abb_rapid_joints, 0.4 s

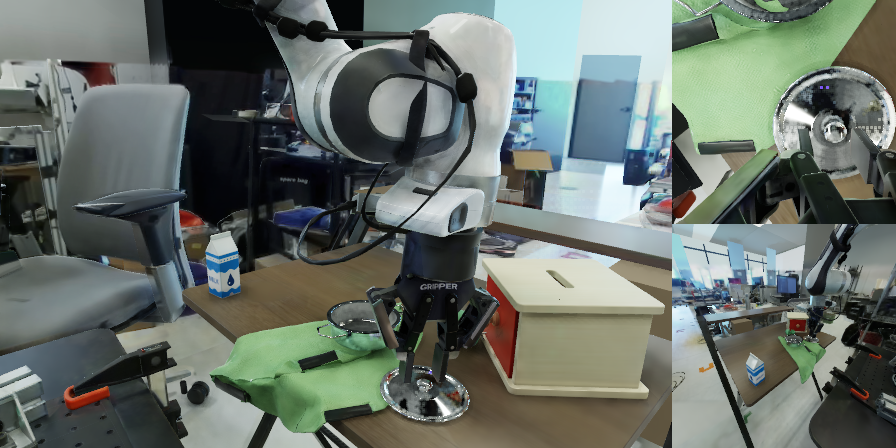R joints 12 37 -16 -115 21 146 98, 576 -37 35, -6 6 -100, 89 -44 -8, 35. Camera 254 -325 309, 56 78 -26, 81 -58 0
MoveAbsJ [12.3,36.8,-16.5,-115.2,21.0,146.0,97.6], vmax, fine, tool0;
g_MoveTo 34.7;

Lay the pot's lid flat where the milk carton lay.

MoveAbsJ [11.4,39.0,-15.2,-114.5,22.4,148.7,95.4], vmax, fine, tool0;
g_MoveTo 34.0;
